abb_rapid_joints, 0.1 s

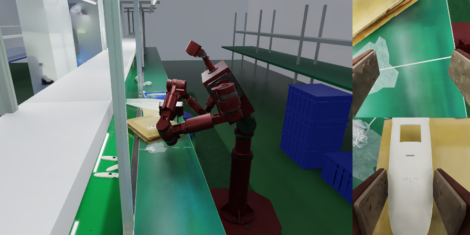R joints 149 -101 -99 -111 12 99 -19, 557 -97 97, 53 40 -75, 60 -80 -1, 36. L joints -16 91 -28 -108 -75 98 -10, 457 47 182, -3 -40 -91, -100 0 3, 59. Base. Head 6 60. Camera 331 1570 762, 6 -94 -34, -100 -7 0
T_ROB_R: MoveAbsJ [149.0,-100.7,-99.4,-111.0,11.6,98.9,-19.4], vmax, fine, tool0;
T_ROB_R: g_MoveTo 36.2;
T_ROB_L: MoveAbsJ [-15.5,91.4,-27.8,-107.6,-75.5,97.9,-10.1], vmax, fine, tool0;
T_ROB_L: g_MoveTo 58.8;
Set_base [0.0,0.0,0.0];
Set_head [5.6,60.3];

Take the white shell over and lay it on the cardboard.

T_ROB_R: MoveAbsJ [148.5,-100.5,-99.5,-111.2,11.3,98.0,-19.0], vmax, fine, tool0;
T_ROB_R: g_MoveTo 0.0;
T_ROB_L: g_MoveTo 57.7;
